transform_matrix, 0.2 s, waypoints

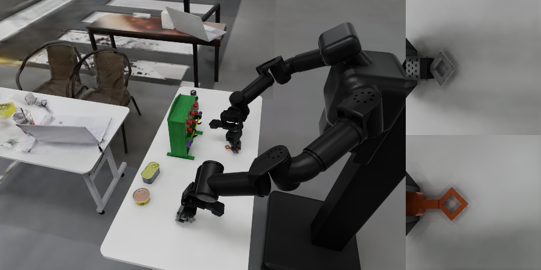R 388 -37 16, -25 7 -97, -28 -96 0, 25. L 561 411 18, 41 6 -91, -14 99 0, 28. Camera 330 950 1042, 17 -70 -69, -97 -24 0
right matrix: 0.929 -0.276 -0.247 0.388 -0.266 -0.961 0.073 -0.037 -0.257 -0.002 -0.966 0.016; gripper: 0.025
left matrix: -0.900 -0.135 0.414 0.561 -0.123 0.991 0.057 0.411 -0.418 0.000 -0.908 0.018; gripper: 0.028

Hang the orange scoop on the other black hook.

right matrix: 0.931 -0.274 -0.242 0.388 -0.264 -0.962 0.072 -0.037 -0.253 -0.003 -0.968 0.038; gripper: 0.000
left matrix: -0.901 -0.134 0.413 0.560 -0.122 0.991 0.057 0.411 -0.417 0.001 -0.909 0.038; gripper: 0.000
